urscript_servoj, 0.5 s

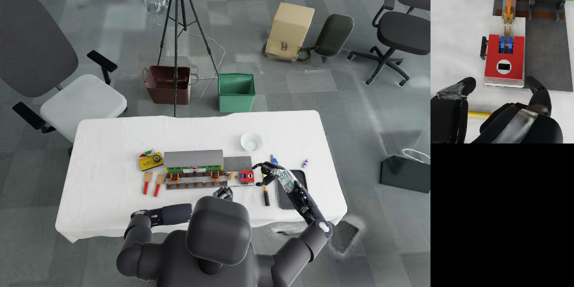R joints -56 -56 55 -68 -13 0 31, 418 -197 59, -13 60 -79, 98 20 0, 68, tips 17 -2 125, 22 92 147, 6 39 86, -11 34 83, -29 33 81. L joints -44 11 -63 -92 -127 1 -34, 334 -50 74, 90 -9 -42, 6 -94 34, 28, tips -35 9 128, -33 69 144, -11 34 85, 6 36 82, 22 39 80. Camera -10 -12 1197, 46 2 -89, 7 -100 2
servoj([-0.9701, -0.9833, 0.9640, -1.1921, -0.2344, -0.0039, 0.5426]) # right
rq_move(82) # right
set_thumb([0.017, -0.002, 0.125]) # right
set_index([0.022, 0.092, 0.147]) # right
set_middle([0.006, 0.039, 0.086]) # right
set_ring([-0.011, 0.034, 0.083]) # right
set_little([-0.029, 0.033, 0.081]) # right
servoj([-0.7658, 0.1860, -1.0950, -1.6069, -2.2148, 0.0241, -0.5985]) # left
rq_move(182) # left
set_thumb([-0.035, 0.009, 0.128]) # left
set_index([-0.033, 0.069, 0.144]) # left
set_middle([-0.011, 0.034, 0.085]) # left
set_ring([0.006, 0.036, 0.082]) # left
set_little([0.022, 0.039, 0.080]) # left

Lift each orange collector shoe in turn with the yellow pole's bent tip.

servoj([-1.0008, -1.0126, 0.9646, -1.1223, -0.1840, -0.1948, 0.5855]) # right
rq_move(138) # right
set_thumb([0.017, 0.007, 0.127]) # right
set_index([0.021, 0.082, 0.148]) # right
servoj([-0.7145, 0.3983, -1.0743, -1.7670, -2.1490, -0.0309, -0.5361]) # left
rq_move(160) # left
set_index([-0.033, 0.068, 0.144]) # left
